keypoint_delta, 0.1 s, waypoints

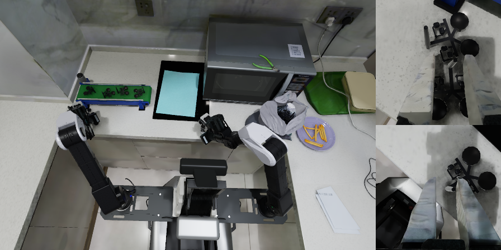R 101 928 441, -40 77 50, 79 1 61, 23. L -504 935 526, -34 64 69, 90 0 44, 28. Camera 970, 2 89 46, 100 -2 0

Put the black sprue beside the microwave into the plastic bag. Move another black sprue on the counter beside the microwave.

R500500499520500516484500488 L500501499475498490525498514
